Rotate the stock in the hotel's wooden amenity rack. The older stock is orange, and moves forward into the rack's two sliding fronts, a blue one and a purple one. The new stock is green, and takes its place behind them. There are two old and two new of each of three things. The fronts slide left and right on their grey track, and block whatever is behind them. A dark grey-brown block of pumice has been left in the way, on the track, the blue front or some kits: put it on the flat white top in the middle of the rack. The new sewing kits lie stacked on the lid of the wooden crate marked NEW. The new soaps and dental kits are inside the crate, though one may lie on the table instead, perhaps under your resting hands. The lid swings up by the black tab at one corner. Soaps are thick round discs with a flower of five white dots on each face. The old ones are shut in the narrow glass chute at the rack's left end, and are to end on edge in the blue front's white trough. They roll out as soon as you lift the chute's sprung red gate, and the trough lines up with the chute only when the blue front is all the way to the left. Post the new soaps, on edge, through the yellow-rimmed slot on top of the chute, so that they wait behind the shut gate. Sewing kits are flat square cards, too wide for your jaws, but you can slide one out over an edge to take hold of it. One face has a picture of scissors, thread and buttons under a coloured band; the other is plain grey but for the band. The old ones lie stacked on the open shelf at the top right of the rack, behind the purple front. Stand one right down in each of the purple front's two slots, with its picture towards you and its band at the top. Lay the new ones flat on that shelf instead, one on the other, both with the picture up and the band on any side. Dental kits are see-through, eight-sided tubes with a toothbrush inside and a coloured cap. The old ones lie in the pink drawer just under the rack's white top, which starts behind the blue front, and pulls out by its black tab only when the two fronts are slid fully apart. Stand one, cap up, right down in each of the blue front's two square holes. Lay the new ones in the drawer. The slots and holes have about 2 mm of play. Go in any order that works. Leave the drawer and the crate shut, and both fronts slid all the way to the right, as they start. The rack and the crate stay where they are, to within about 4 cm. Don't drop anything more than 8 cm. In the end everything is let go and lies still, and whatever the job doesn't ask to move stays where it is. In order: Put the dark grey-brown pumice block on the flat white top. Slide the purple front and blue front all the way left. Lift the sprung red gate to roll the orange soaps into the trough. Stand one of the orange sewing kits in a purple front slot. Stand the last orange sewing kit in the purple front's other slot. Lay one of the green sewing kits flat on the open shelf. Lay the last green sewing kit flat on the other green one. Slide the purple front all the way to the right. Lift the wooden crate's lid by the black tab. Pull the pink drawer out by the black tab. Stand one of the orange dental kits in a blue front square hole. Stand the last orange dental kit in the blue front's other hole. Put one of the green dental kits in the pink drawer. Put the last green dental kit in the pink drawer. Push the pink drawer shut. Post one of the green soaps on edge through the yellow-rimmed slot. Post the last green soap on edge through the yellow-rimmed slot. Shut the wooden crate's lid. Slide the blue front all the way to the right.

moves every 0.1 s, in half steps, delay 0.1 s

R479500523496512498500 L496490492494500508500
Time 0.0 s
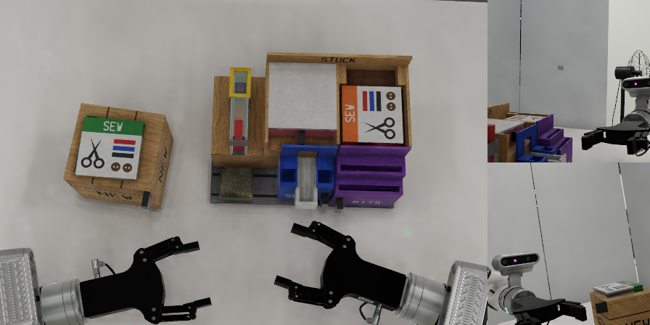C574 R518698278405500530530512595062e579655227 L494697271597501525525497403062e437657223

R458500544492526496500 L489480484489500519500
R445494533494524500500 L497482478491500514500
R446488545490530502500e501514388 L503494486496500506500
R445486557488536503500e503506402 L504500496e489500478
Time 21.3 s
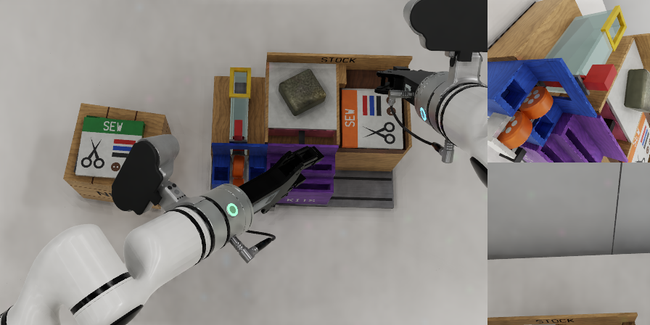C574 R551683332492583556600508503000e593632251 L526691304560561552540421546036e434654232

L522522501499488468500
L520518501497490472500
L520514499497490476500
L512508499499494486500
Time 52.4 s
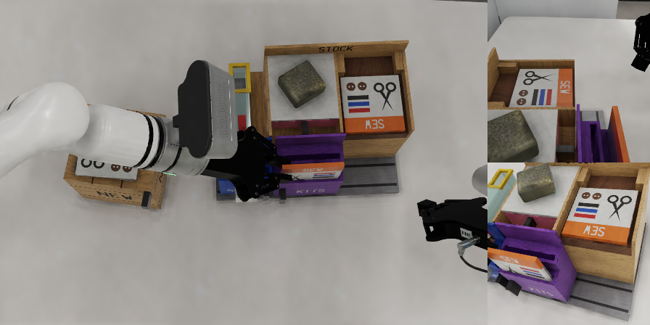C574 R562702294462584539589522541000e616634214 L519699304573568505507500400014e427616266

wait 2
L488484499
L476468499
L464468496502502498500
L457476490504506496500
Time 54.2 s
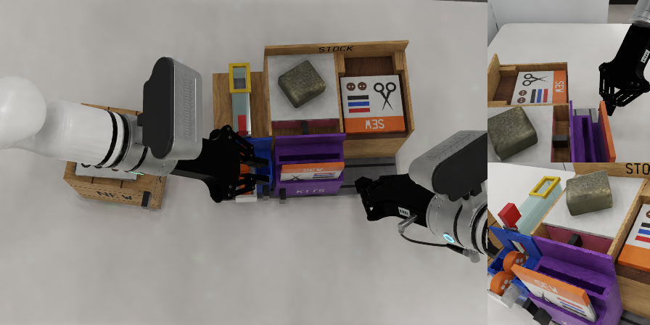C574 R543711304449576540579524556000e606643221 L512694303575567504504501400014e420613263

R482506503
R482502501
R482502499
R482502499
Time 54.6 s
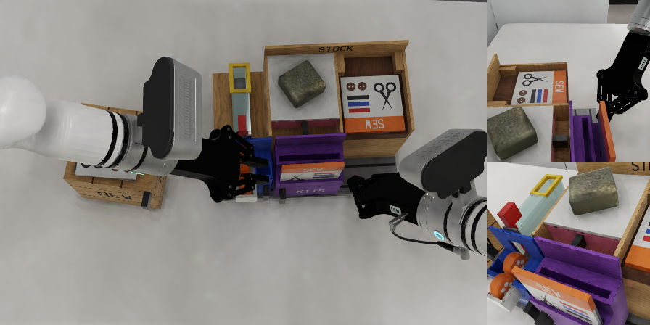C574 R540712304448576540579525556000e604644222 L512694303575567504504501400014e420613263

R482502499
R486500501
R490500500
R494500498
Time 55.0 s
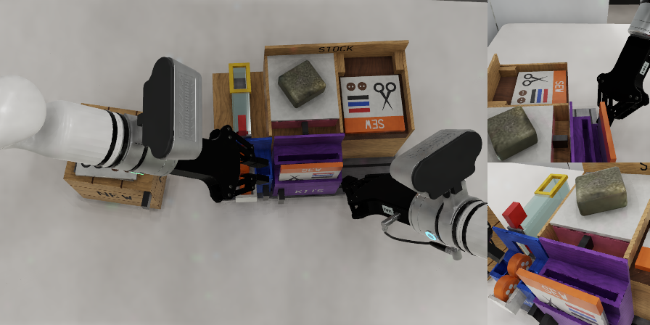C574 R539712304448576540579525556000e603644223 L512694303575567504504501400014e420613263

R494500498
R494500498
R494500498
R496500498
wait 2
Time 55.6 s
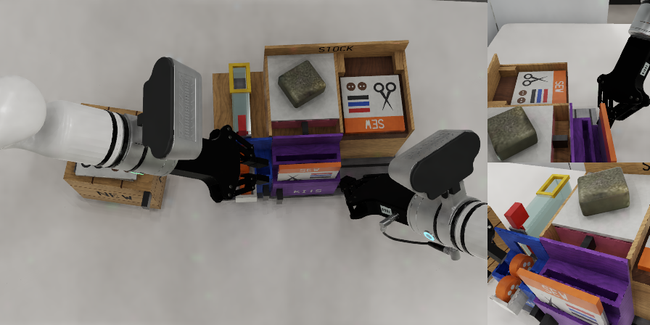C574 R538712304448576540579525556000e604644223 L512694303575567504504501400014e420613263

hold
R516476495
R532454491502502500500
R529436527504518498500
R515432557504530494500
R501438574510528492500
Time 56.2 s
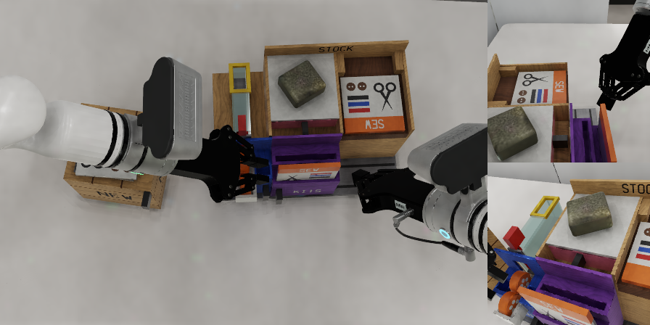C574 R541702307452575545584525548000e606642223 L512694303575567504504501400014e420613263

R499456570508524490500
R502472552504520490500
R501474558506520490500
R507484566505524486500
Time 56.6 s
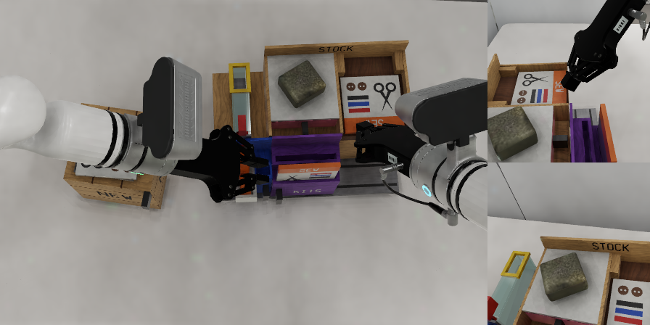C574 R542694319466576555593518533000e600643232 L512694303575567504504501400014e420613263

R502486554505518488500
R500492550503514488500
R508502550501516488500
R504498546503514488500
